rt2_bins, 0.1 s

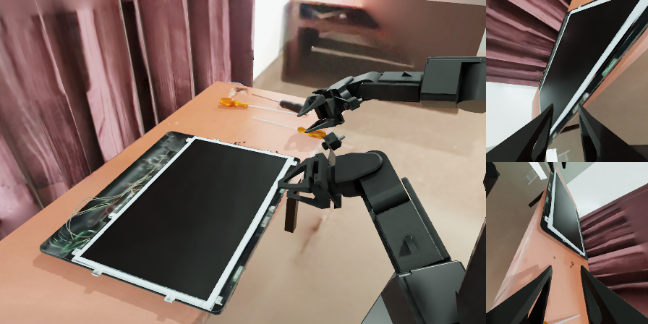R 499 -239 74, 25 94 -25, 51 9 86, 44. L 367 40 90, 85 30 -43, -23 -53 -82, 38. Camera 41 583 573, 52 -65 -56, -78 -63 0

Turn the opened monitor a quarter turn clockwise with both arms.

0 128 133 128 121 111 152 139 126 125 124 142 131 128 157
